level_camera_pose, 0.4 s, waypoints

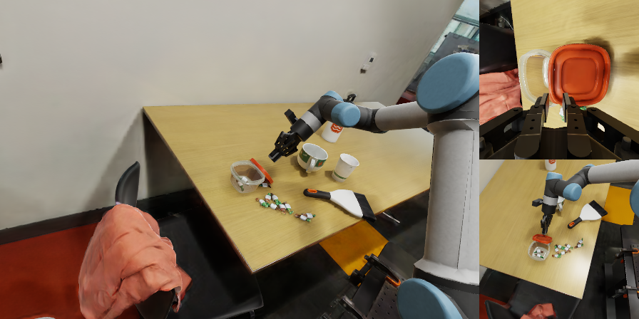R 294 527 849, -51 79 -34, 68 61 41, 19. Camera 661, 17 56 81, 96 -29 0
R573632462449579466568561541019

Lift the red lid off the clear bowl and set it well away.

R563640462443572461562569538019
